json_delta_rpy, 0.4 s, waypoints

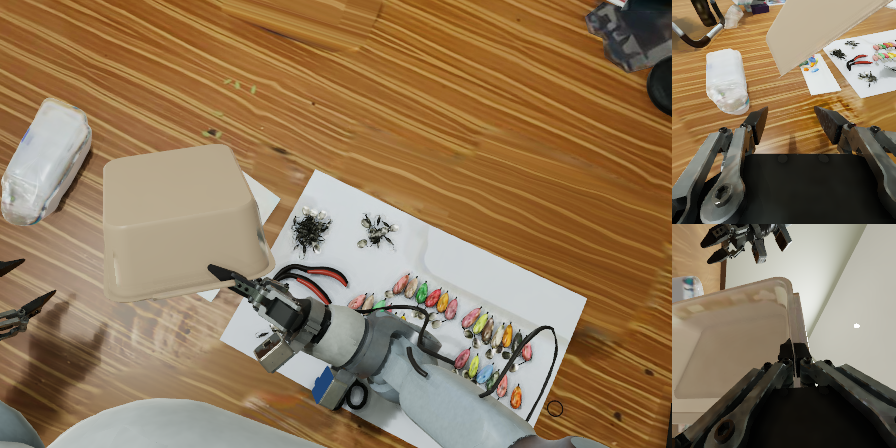R 253 211 265, 9 89 45, -38 -39 84, 3. L 178 472 136, 73 -30 -61, -38 -92 0, 65. Camera 112 4 1196, 25 9 -96, 33 -94 0

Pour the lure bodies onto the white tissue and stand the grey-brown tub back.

{"right": {"position": {"x": -1.0, "y": -1.7, "z": -3.9}, "rotation": {"roll": -0.2, "pitch": -0.2, "yaw": -0.1}, "grip": 0.00}, "left": {"position": {"x": -0.8, "y": -0.2, "z": -0.3}}}
